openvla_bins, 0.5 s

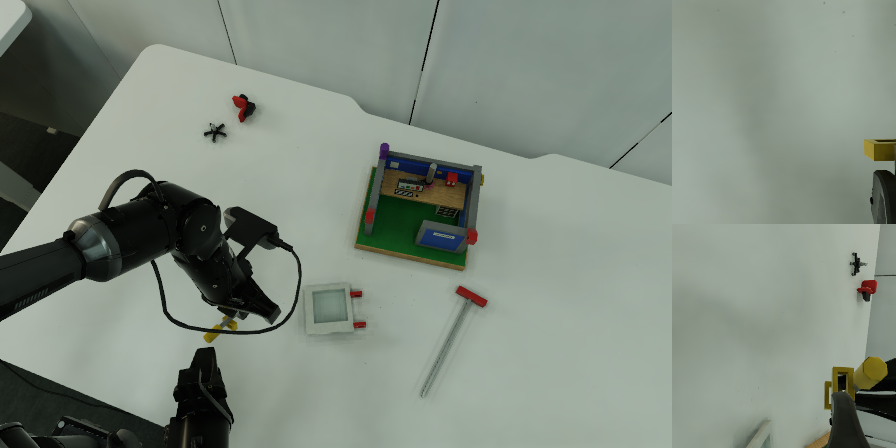R -161 180 539, -17 -57 80, -1 -81 -58, 34. L -135 119 614, 10 57 81, 83 40 -38, 6. Camera 733, 0 -40 -92

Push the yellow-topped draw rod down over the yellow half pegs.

128 128 128 128 128 128 90 127 134 124 123 128 119 0
